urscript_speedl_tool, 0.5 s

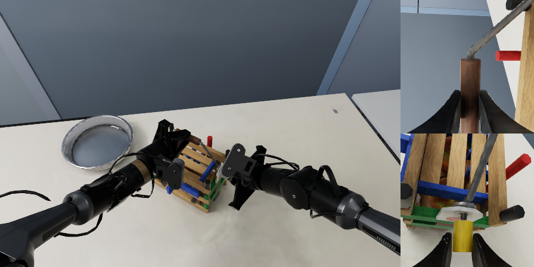R 80 586 359, -47 73 50, 47 -27 84, 16. L -39 513 424, 66 20 73, -10 98 -18, 18. Camera 746, 0 76 65, 100 0 0

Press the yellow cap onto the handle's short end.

speedl(in_tool([0.006, -0.003, -0.003, 0.00, 0.02, -0.01]), a=5) # right
rq_move(253) # right
speedl(in_tool([0.001, 0.000, 0.000, 0.00, 0.00, 0.00]), a=5) # left
rq_move(246) # left
